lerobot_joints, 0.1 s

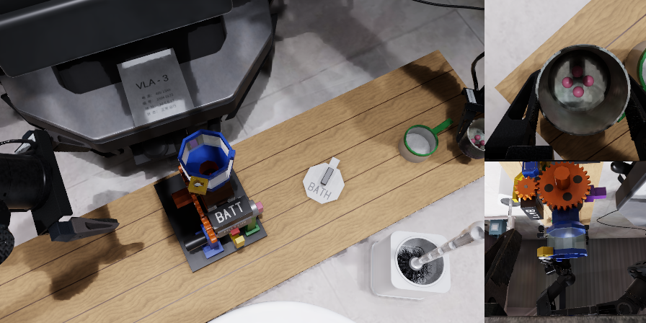R joints 36 87 -26 -25 9 111, 206 -108 378, -2 61 -79, -100 -6 -2, 100. L joints 35 130 -39 -64 -48 46, 278 476 206, 42 -26 -87, -56 -83 -2, 58. Camera 427 4 912, -33 12 -94, 34 94 0
{"right_j1.pos": 36.1, "right_j2.pos": 87.4, "right_j3.pos": -26.0, "right_j4.pos": -25.4, "right_j5.pos": 9.1, "right_j6.pos": 111.0, "right_grip.pos": 99, "left_j1.pos": 34.8, "left_j2.pos": 130.2, "left_j3.pos": -38.7, "left_j4.pos": -63.8, "left_j5.pos": -47.5, "left_j6.pos": 45.8, "left_grip.pos": 57}

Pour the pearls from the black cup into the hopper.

{"right_j1.pos": 36.1, "right_j2.pos": 87.4, "right_j3.pos": -26.0, "right_j4.pos": -25.4, "right_j5.pos": 9.1, "right_j6.pos": 111.0, "right_grip.pos": 100, "left_j1.pos": 29.4, "left_j2.pos": 124.3, "left_j3.pos": -24.0, "left_j4.pos": -75.2, "left_j5.pos": -42.1, "left_j6.pos": 37.3, "left_grip.pos": 16}
